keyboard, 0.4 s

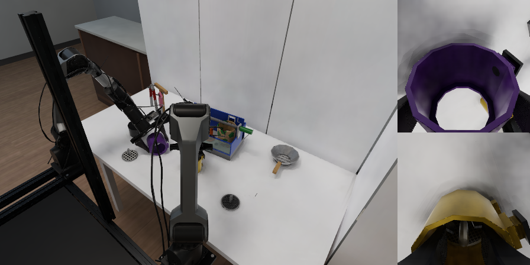R -27 720 719, 0 100 5, 100 0 0, 35. L -178 719 818, 58 76 -29, 81 -50 31, 92. Camera 764, 0 63 78, 100 0 0

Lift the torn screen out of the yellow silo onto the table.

R> w1 x1 L> s1 x1
